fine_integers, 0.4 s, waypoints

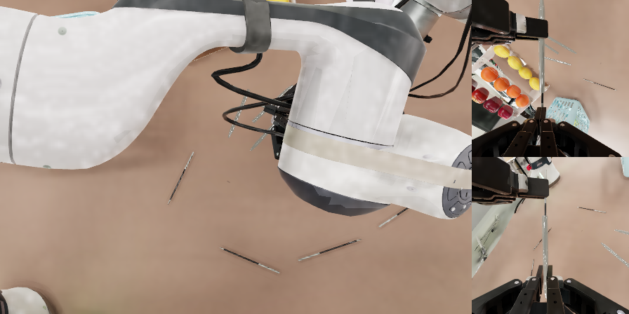R 358 -54 180, -59 49 -65, 81 38 -45, 8. L 345 40 256, 56 53 -64, -83 33 -45, 4. Camera 7 -2 851, 39 14 -91, 8 -99 -12
35832,-5408,17994,-13945,-17959,-378,800,34466,3954,25551,-14466,17437,655,400

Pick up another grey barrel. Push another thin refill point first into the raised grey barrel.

35909,-2476,20275,-13900,-18010,-319,2,34470,3954,25447,-14463,17445,648,2497
